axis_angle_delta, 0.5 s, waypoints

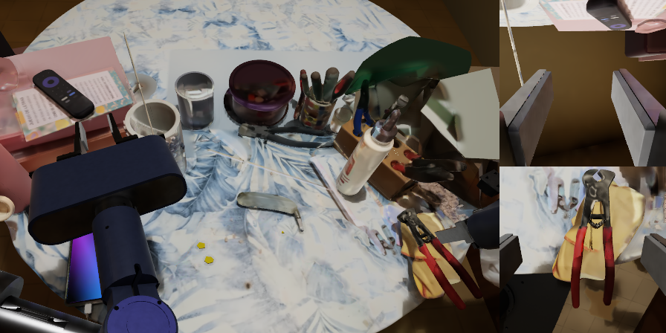R 372 -227 167, 19 7 -98, 38 -93 0, 73. L 520 308 227, 90 33 -30, -34 94 1, 35. Camera 212 146 618, 51 -11 -85, -8 -99 8

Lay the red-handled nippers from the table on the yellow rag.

done
